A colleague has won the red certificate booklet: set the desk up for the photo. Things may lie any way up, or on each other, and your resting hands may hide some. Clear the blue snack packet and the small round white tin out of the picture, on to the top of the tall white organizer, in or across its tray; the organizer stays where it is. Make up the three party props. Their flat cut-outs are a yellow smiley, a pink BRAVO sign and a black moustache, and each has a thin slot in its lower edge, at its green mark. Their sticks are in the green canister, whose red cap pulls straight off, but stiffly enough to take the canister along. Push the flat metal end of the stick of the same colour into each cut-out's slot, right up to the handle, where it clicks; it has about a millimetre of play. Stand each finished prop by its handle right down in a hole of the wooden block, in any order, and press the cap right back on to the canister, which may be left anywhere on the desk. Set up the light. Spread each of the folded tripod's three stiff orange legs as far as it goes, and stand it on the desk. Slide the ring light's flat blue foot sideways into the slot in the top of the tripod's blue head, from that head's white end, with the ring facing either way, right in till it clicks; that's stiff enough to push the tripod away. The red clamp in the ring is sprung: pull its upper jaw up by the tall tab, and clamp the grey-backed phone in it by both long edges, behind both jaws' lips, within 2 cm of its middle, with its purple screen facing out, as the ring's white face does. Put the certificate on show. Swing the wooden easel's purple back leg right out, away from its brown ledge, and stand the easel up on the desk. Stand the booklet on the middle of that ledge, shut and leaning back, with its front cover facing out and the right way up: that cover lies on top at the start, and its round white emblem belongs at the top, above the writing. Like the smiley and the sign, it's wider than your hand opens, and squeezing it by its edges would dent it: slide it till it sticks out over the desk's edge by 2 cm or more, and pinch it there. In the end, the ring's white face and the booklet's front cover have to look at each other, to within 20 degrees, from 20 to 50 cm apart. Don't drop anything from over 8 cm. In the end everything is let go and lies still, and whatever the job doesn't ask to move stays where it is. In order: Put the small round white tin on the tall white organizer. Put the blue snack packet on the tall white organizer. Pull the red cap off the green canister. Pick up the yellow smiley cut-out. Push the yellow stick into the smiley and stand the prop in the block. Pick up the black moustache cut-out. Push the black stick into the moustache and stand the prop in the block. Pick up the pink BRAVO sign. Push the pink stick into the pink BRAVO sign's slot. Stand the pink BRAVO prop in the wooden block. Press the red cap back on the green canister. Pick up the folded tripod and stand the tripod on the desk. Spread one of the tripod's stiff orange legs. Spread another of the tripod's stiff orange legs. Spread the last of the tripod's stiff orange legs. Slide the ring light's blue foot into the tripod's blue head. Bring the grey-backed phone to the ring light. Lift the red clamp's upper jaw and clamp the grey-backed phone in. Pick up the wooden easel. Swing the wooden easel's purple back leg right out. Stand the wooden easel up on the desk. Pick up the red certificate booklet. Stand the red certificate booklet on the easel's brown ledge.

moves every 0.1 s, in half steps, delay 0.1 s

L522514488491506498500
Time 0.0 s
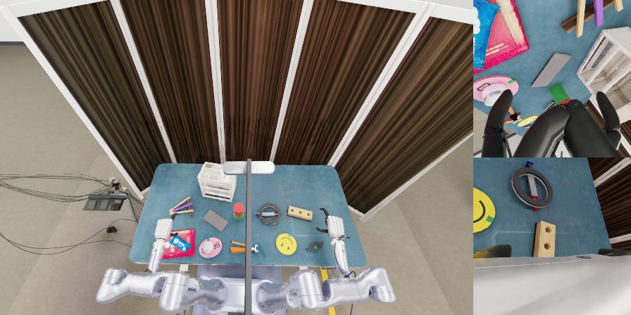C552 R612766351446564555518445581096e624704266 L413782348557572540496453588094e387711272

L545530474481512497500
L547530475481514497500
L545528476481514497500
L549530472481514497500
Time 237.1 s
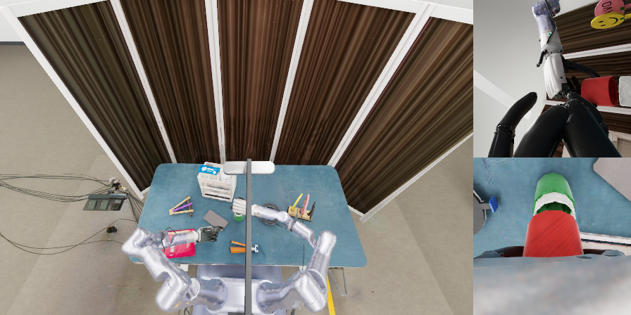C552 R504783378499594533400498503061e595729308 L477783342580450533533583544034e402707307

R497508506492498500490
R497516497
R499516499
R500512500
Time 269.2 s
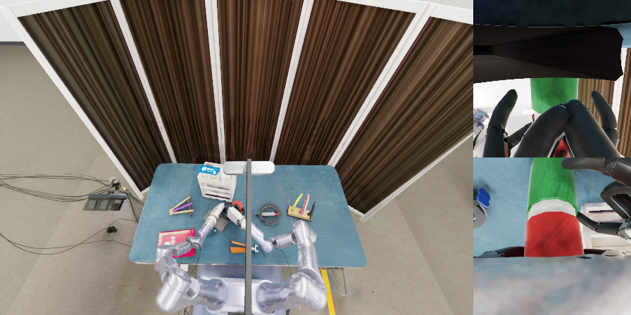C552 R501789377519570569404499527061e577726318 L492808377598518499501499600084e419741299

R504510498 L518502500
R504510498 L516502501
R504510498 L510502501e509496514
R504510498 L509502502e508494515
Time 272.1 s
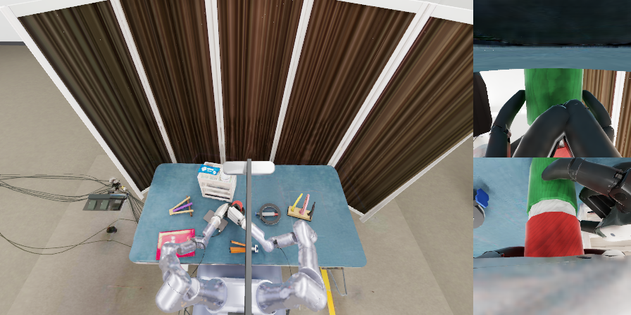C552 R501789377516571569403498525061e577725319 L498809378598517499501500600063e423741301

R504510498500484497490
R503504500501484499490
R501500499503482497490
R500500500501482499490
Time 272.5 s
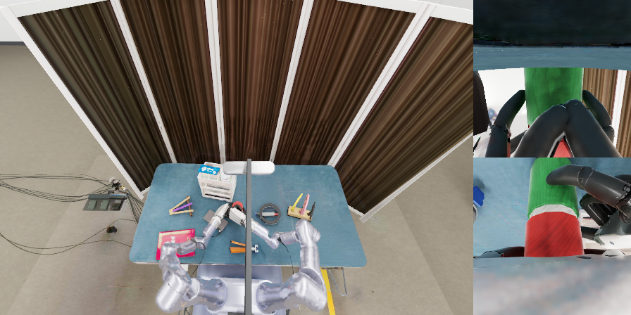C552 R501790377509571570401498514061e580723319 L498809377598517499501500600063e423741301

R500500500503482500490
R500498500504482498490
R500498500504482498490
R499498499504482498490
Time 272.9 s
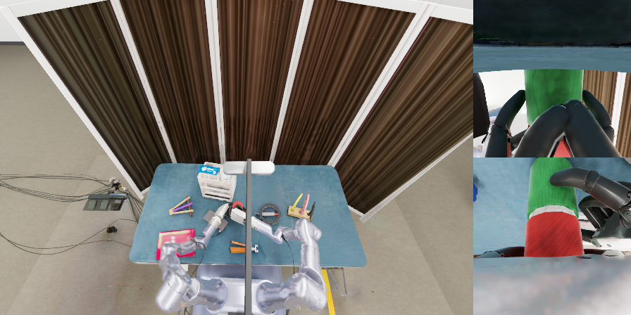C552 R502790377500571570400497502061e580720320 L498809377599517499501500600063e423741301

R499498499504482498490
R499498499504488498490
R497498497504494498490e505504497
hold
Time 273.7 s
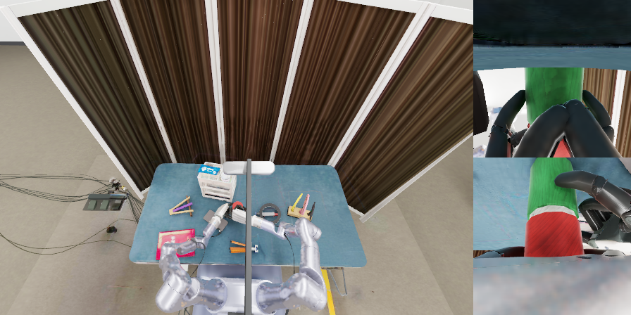C552 R502790377494570571400498493061e579720320 L498809377598517499501500600062e423741301

R499506499
R499512499
R500512497
R503516497
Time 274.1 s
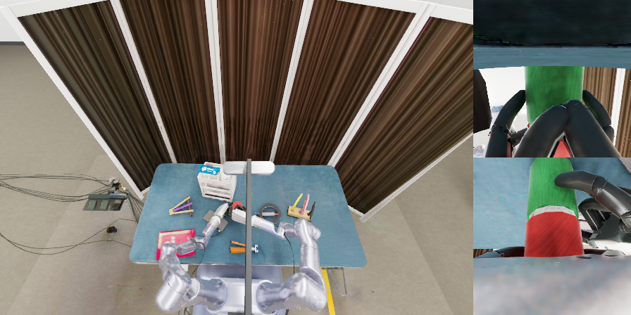C552 R501791377493569572400498492061e579721320 L498809378598517499501500600062e423741301

R503518497
R503522497
R503524497
R504522496
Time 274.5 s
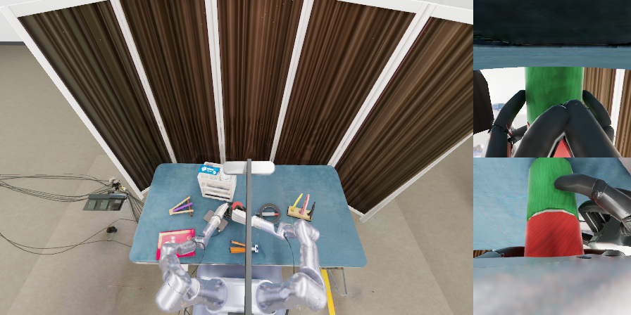C552 R501792378492568573400497492061e578723319 L497809378598517500500500600062e423741301

R504520496 L503500497
R504518496 L503500497
R504514496
R504514496
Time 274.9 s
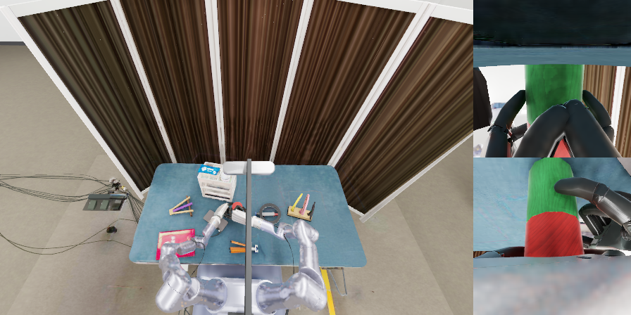C552 R501793378492569572400497492061e578724319 L497809378598518500501499600062e423741301

R504514496
R504514496
R504514496
R504514496
R504514496
R504514496
R504514496
R504514496
R504512496 L503500500500500500533
R504510496 L503500500500500500533
R504510496 L479496500500500500522
R504508498 L449492506501498501506
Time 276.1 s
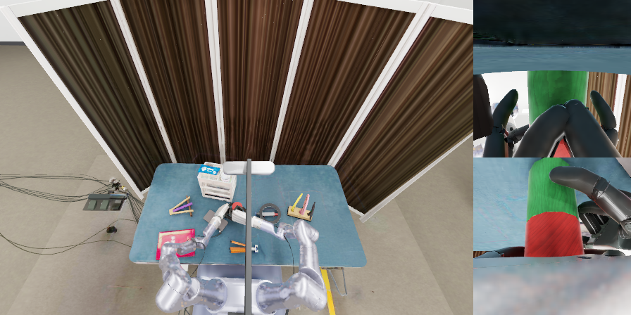C552 R501793377492569572400497492061e578723319 L498809376599517498502500600083e423741301

R504506498497502497514 L430490512
R504506498497502497506 L430490512e466470505
R503504500497500497523 L454494512e481480507
R503502500499500499521 L478496512
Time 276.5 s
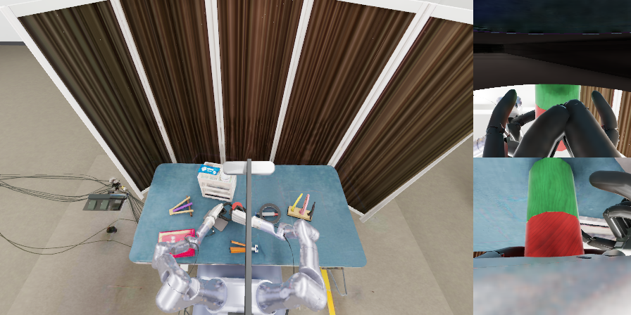C552 R501793377493569572400498493065e579722319 L489807376599517498502501600085e417738301

R504482477499500499511 L491494510
R508462456 L491496510
R512462457498496496500 L489496512
R518474459497490492500 L489498512
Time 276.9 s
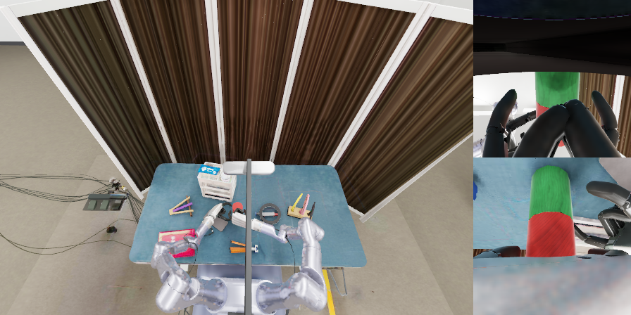C552 R501788370492570571400499490077e583717320 L488807376598517498502500600085e417737302

R520488459496482483495 L488498511
R520496459497474479495 L488498511
R522500461499472477492e506444505 L491496510
R520502459499472477494e502446504 L491498510
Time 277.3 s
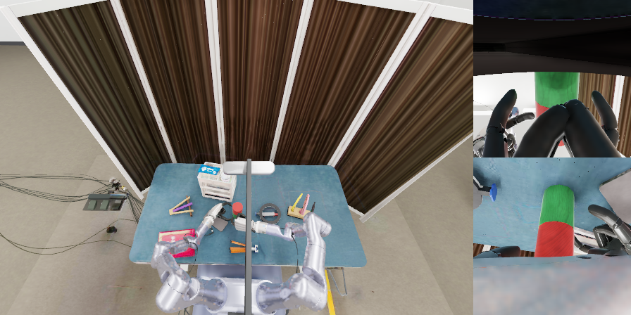C552 R505786361490573568404510476076e585706321 L488807376598517498502500600085e417737302

R520504459499470477493 L489498509
R520504459499470477495 L489496509
R519506461500470479494 L491496510
R518508459500470479500 L489498512
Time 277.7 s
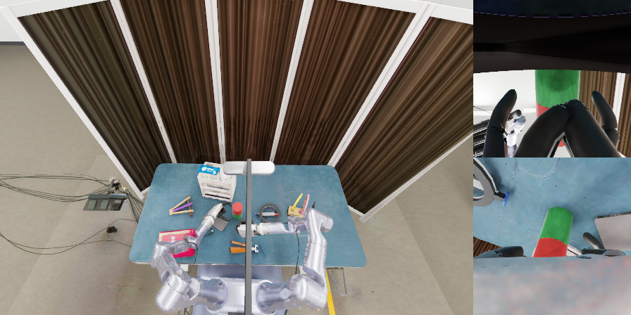C552 R510788352488576564414524456065e583695322 L488807376598518498502500600085e417737302

R518512459499470477493 L488498511
R518514459499470477495 L488498511
R518516459499470477494 L491498510
R519518461499470477495 L491498510
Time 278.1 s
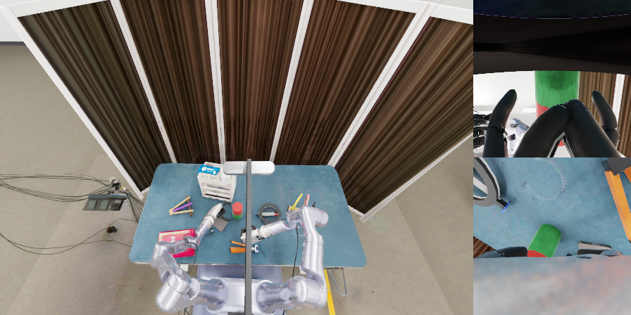C552 R514791342487579560431536438055e576689324 L488807376598517498502500600085e417737302

R518520462500470479495 L489498509
R518524459497470479500e465490503 L489498509
R518528457497472479500 L491496510
R516530458500470479500 L491498510
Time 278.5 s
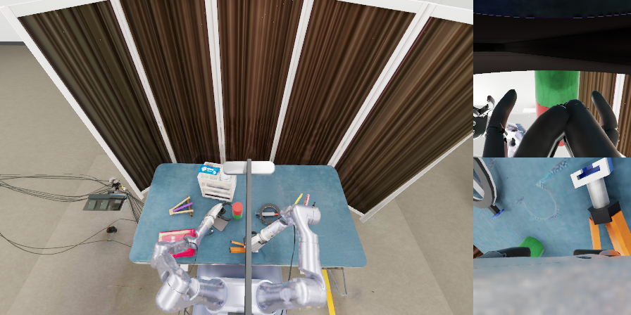C552 R518796334488582556452545424048e568686325 L488807376598518498502500600085e417737302

R515530460497474479500 L491498510
R512526468499478483500 L488498511
R510520477499482486500 L488498511
R505512488498490493500 L491498510
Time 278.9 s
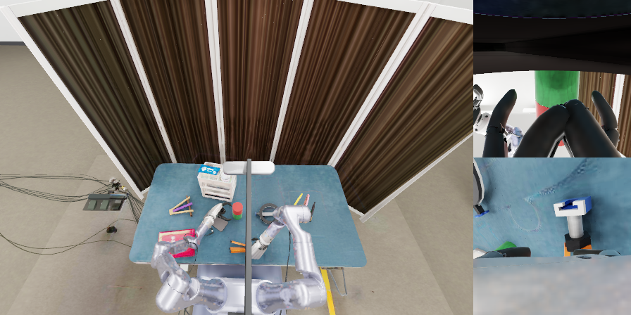C552 R521802326490584553473549417048e559686325 L488807376598517498502500600085e417737302

R502508491500492494495 L491498510
R505510488500492494495 L491498510
R504510487500492494500 L491498510
R504508490500492494500 L491496510
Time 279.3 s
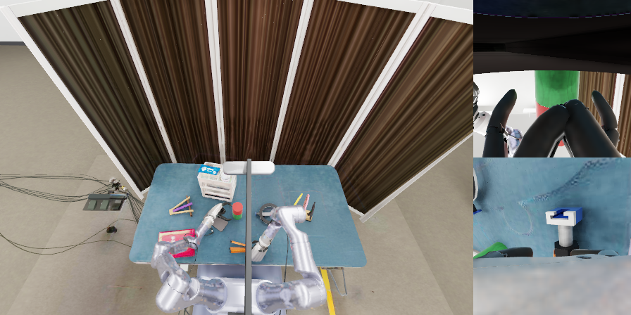C552 R522804323490585551481549415042e555686325 L488807377598518498502500600085e417737302

R502508491500494494500 L493496507
R502508491500494494500 L493496507
R503508494500494494500 L493498507
R501506496500496497500 L493498507
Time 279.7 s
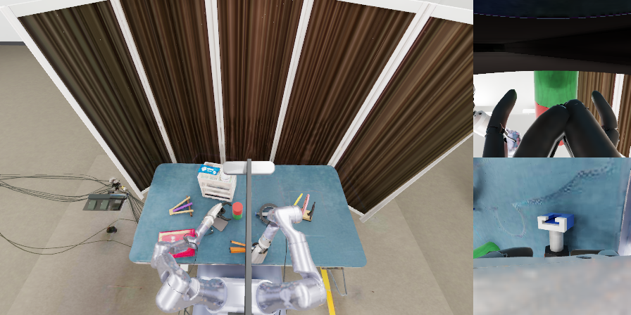C552 R523806320491586550488549414042e552687325 L488807377598518498502500600085e417737302

L493498507
L493496507
L493496507
L495498506
L495498506
L496498504
L496498504
L496498504
L496498504
L496498504
L496498504
L496498504
L496498504
L497498503
hold
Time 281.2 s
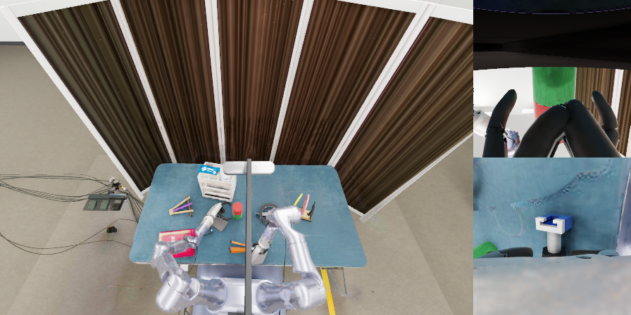C552 R523806320491586550489549414042e551688325 L487807377598518499501500600085e417737302

hold
hold
R499516510
R498528517
R499528516500498500500
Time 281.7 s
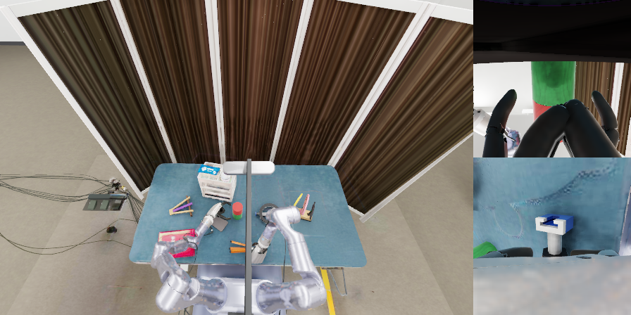C552 R523808322491586551489550414042e551689325 L487807378598518499501499600085e417737302

R499522510
R500518508
R499516507
R499514507
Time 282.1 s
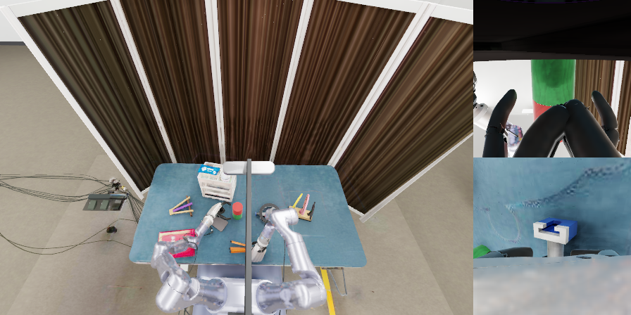C552 R523813324490586551490550414042e550695326 L487807378598518499501499600085e417737302

R500508503
R502508504
R500512506
R500512506
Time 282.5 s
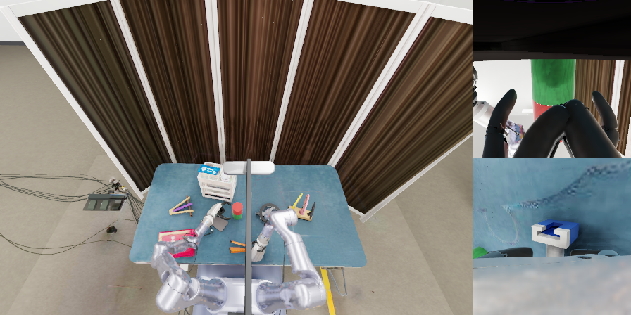C552 R522815325490586550490550414042e550697326 L487807378598518499501499600085e417737302

R500506503499500499461
R501502501499500499461
R500500500500500500488
R500500500500500500488
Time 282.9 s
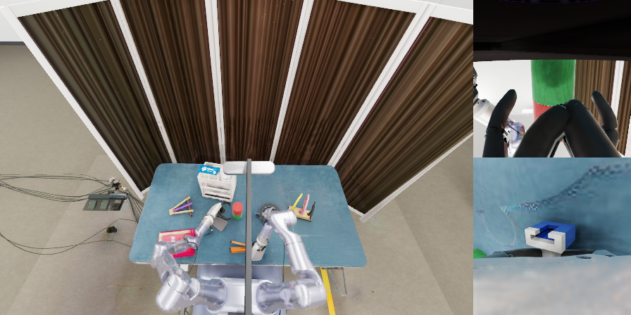C552 R522816326491586550490549413017e550699326 L487807378598518499501499600085e417737302

R500500500500500500488
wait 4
R500486500
R500474500
R499452501
R499434501
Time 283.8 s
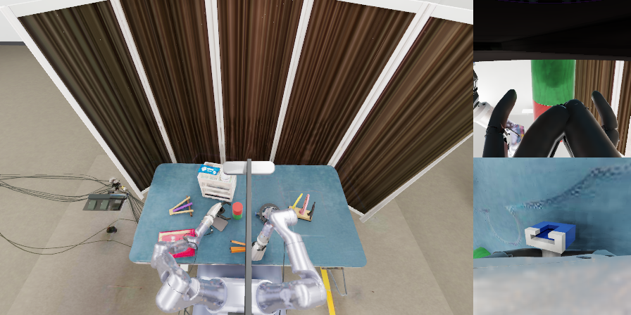C552 R523812326491586550491549413017e550695326 L487807378598518499501499600085e417737302

R497424503
R499422501
R499452501
R499486501
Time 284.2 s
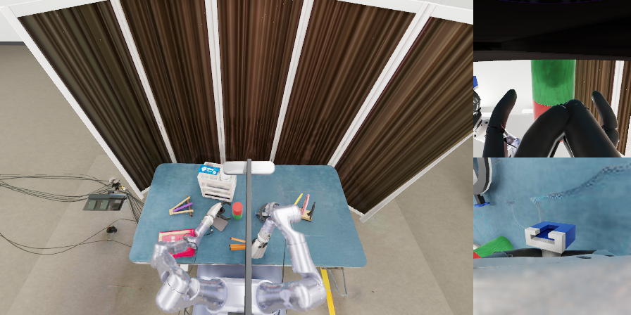C552 R522798326491586550490549414017e550683324 L487807378598518499501499600085e416736302

hold
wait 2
R487472491489508501490 L483474468493512496500
R472446483475518501490 L468448437486524495500
R462434485472520504490 L451442426484530499494
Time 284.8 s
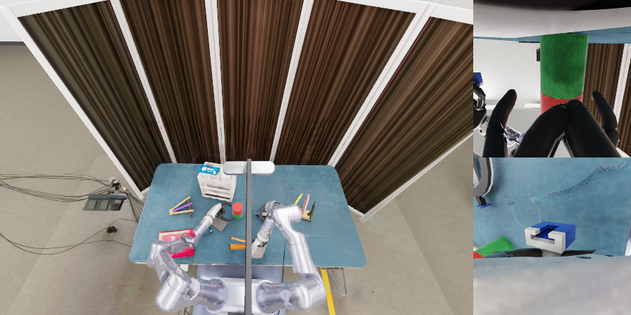C552 R521794324494589545487544411017e550681323 L486803373599514493507504600085e412732302

R464436484472518504490 L451442426484530499494
R462438482471518506490 L457442429483530501494
R462438482471518506490 L462436431483528501495
R465440482470520503490 L464434435482528502494
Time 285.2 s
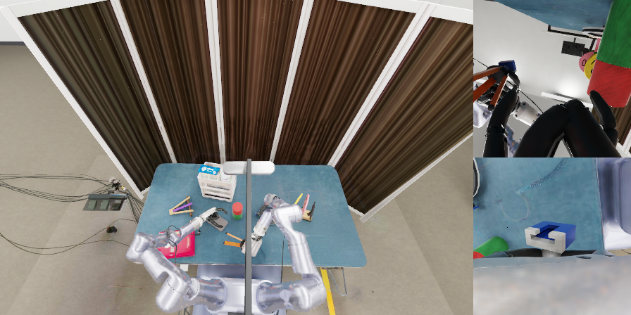C552 R514781320497597525472524407017e550679323 L478790357596507472526517595081e402711305

R464442484470520503490 L467432438479528503500
R464446484471518506490 L473432446479526505500
R462448482471520506490 L479432452476524506500
R464450481472520504490 L482432454473522506500
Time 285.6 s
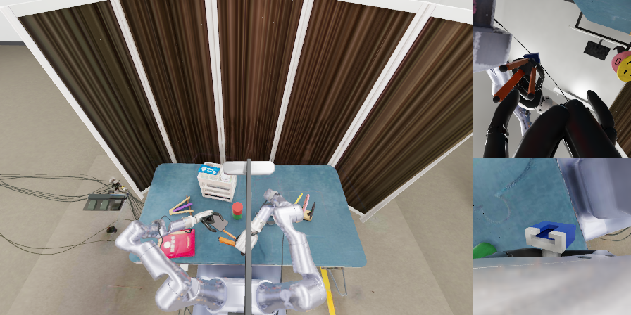C552 R507770316498600504458503409017e551679323 L473776345590499456542534584076e403690309

R464450484472520504490 L482434457475522507500
R474462487478514504490e519502503 L490462475488514505500
R483474492488508505490e517502502 L496490496499506504500
R489484498493506502490
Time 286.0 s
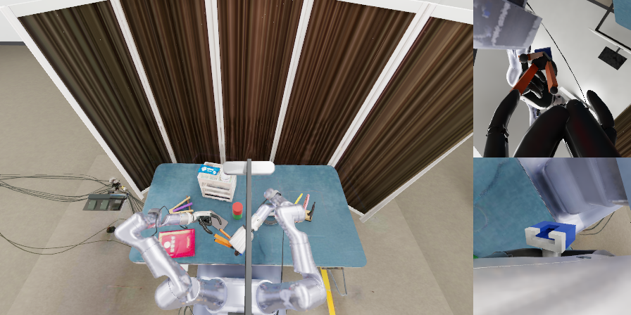C552 R501762313496599486448486416017e553680323 L470765338584494447550546573076e409678311

R490486496493506502490
R490486496493506502490
R491486498493506502490
R490486496493504502490
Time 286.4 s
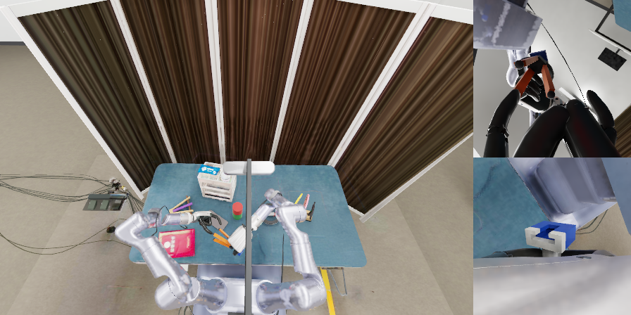C552 R500759312495598481445482419017e554680323 L470766338584494447549547573076e409678311

R493488496493504502490
R494494497
R497498500
hold
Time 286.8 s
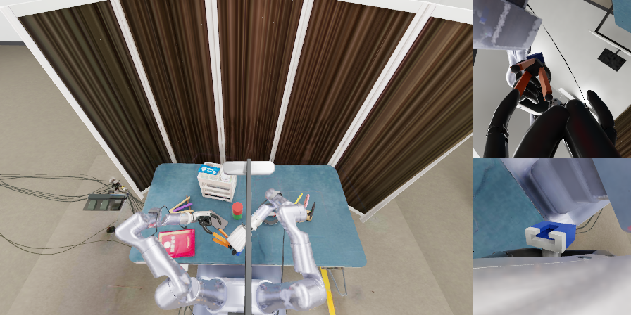C552 R499758312494597478443479420017e554680323 L470766338584495446549547573076e409678311

hold
R497496500
R497496500
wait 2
L517502493500500497500
L532504486498502496500
L540502477
L535504473
L518516468
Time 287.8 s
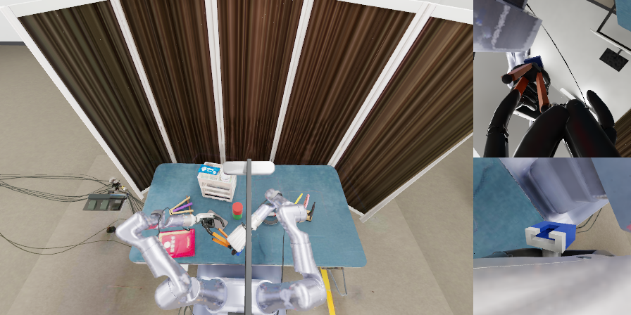C552 R498758312494597478443478421017e554680323 L475767335584494445551547572076e409678311

L498528466
L495536461
L502534459
L508530459
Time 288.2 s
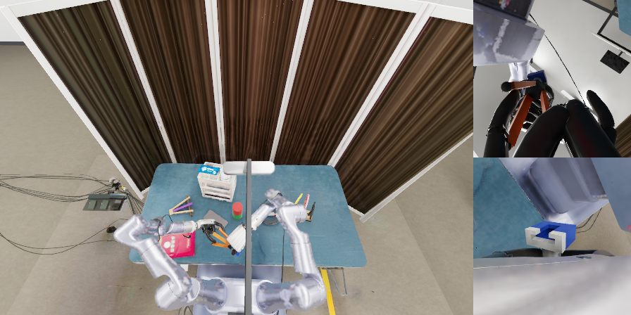C552 R498758311494597478443478421017e554680323 L475773328583495445551546573076e406682310

L512528457
L515522462
L517516469
L512508484
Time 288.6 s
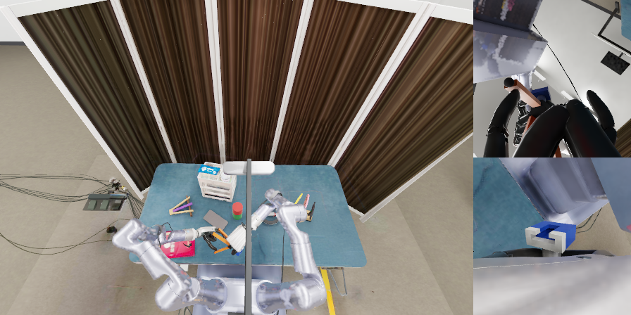C552 R498758311494597478443478421017e554680323 L477778320583494445551546573075e403686308

L507500493
L502480518499488489500
L501460541499478477500
L497454554500472473500
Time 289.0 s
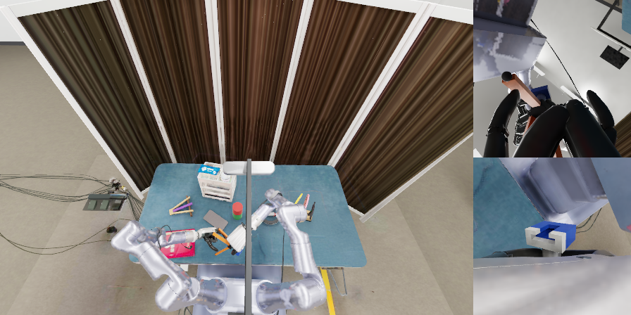C552 R498758311494597478443478421017e554680323 L478776322586489450549545575075e401688306

L497454554501472474500e473524470
L497454551500472473500e474526469
L494454551501472472500
L501470544500472473500
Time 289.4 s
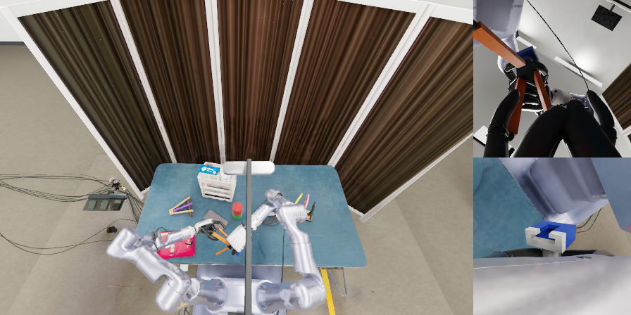C552 R498758311494597478443478421017e554680323 L477767333591473467541536584075e397693301

L508486536500472473500
L520500534499480480500
L529506537499488486500
L534508534501494493500
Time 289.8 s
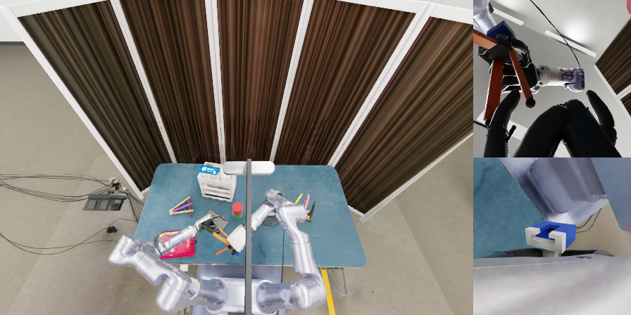C552 R498758311494597478443478421017e554680323 L479764341590460482532530590075e395701298

L535508526
L531504520
L519500512
L516500509
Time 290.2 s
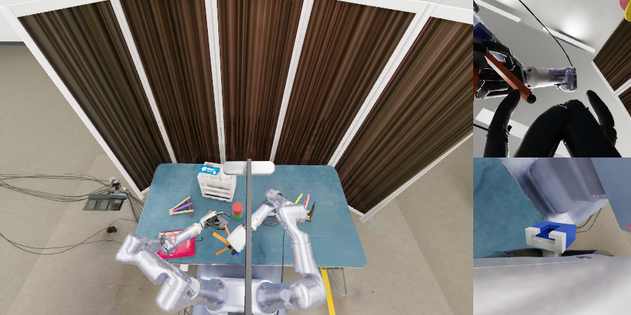C552 R498758311494597478443478421017e554680323 L484766346589458483531529591075e397706301

L519502509
L519500506
L516500506
L516500506
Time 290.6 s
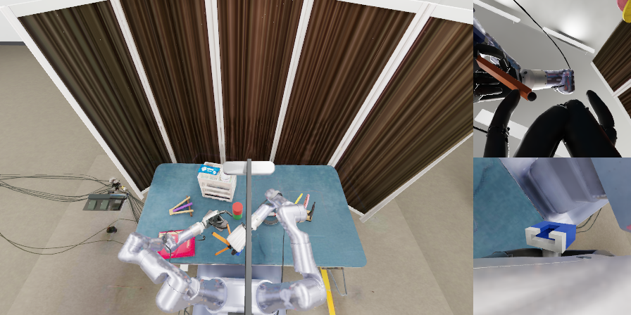C552 R498758311494597478443478421017e554680323 L487766347589458483531529591075e398707302

L517500505
L516500506
L510500504
L506498503
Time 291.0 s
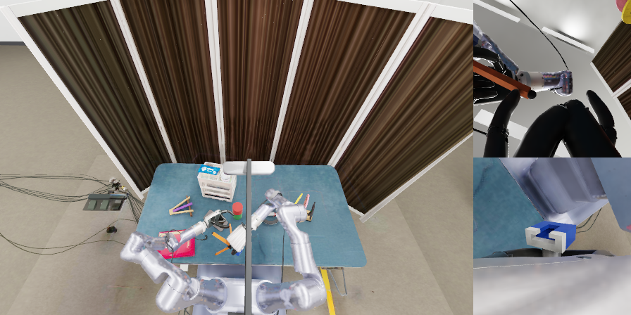C552 R498758311494597478443478421017e554680323 L490767348589458483531529591075e399708303

L504498501
hold
hold
hold
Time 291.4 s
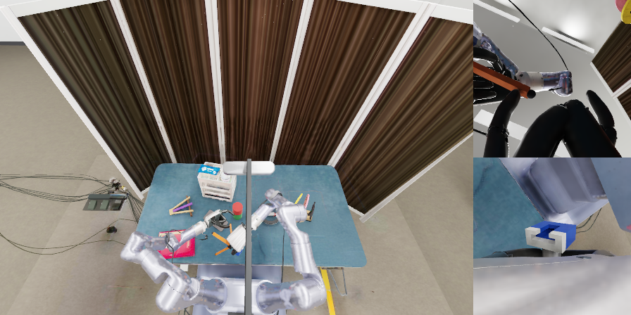C552 R498758311494597478443478421017e554680323 L490767348589458483531529591075e400709303

hold
L517500502
L530502505
L523500502
L508498500
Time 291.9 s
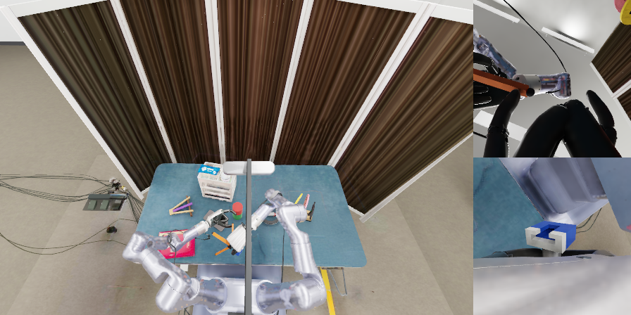C552 R499758311494597478443478421017e554680323 L493767349589458483530529591075e401710304

L486494485494504486500
L469490472487506472500
L460498464487508472500
L461498462489508471500
